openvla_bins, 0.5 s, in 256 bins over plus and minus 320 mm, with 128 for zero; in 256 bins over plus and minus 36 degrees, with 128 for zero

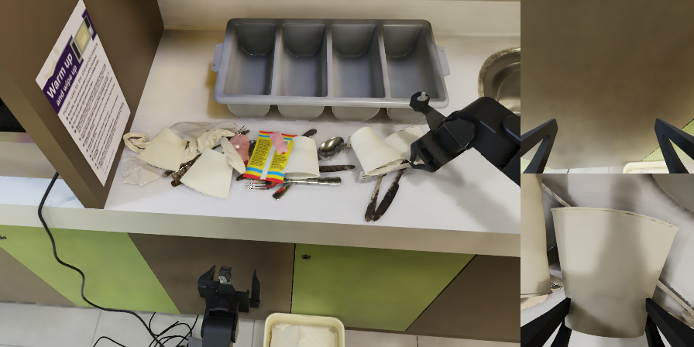R 340 -36 878, -16 32 93, 81 -49 31, 61. L -65 245 1057, 13 -56 82, 99 8 -11, 99. Camera 1650, -4 -56 -83

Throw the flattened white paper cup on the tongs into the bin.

132 130 99 125 125 116 139 128 128 128 128 128 128 253
